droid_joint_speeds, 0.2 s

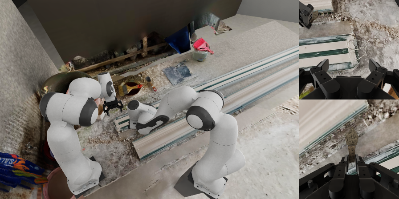R joints -31 27 33 -126 -30 145 -146, 322 73 60, 4 -3 -100, 4 100 -3, 14. L joints 6 14 34 -133 -23 119 122, 397 249 108, -42 -14 -90, -33 94 0, 85. Camera -185 -21 1215, 54 1 -84, 2 -100 0

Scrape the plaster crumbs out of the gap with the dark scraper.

[-0.07, 0.09, 0.06, 0.02, -0.14, 0.01, 0.07, 0.99, 0.00, 0.00, 0.00, 0.00, 0.00, 0.00, 0.00, 0.00]
